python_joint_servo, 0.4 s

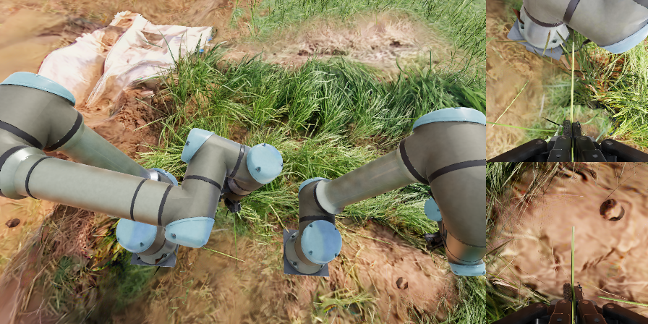R joints -3 -67 122 -146 -102 -88, 50 -779 162, -22 0 -98, 8 100 -2, 5. L joints -8 -112 116 -75 -87 -30, 112 24 431, 11 33 -94, 92 33 22, 3. Camera -152 -41 1142, 48 1 -88, 6 -100 1
right.servo_j([-0.052, -1.165, 2.122, -2.554, -1.786, -1.537])
right.gripper.move(0.005)
left.servo_j([-0.139, -1.950, 2.021, -1.302, -1.519, -0.524])
left.gripper.move(0.003)

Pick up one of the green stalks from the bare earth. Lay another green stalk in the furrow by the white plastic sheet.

right.gripper.move(0.000)
left.servo_j([0.281, -1.850, 1.905, -1.395, -1.415, -0.569])
left.gripper.move(0.000)
